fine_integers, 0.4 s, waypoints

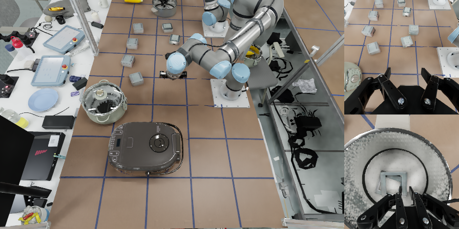R 500 -654 37, 0 0 -100, 76 -65 0, 28. L 426 452 256, 0 -50 -87, -100 -1 0, 88. Camera 469 1124 1033, -4 -48 -87, -100 0 5
49994,-65371,3689,28533,13067,-68,2754,42589,45229,25597,19365,-19200,5120,8760

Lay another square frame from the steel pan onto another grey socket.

49896,-65225,2941,28560,13084,-83,2769,42591,45228,25593,19381,-19190,5119,8760
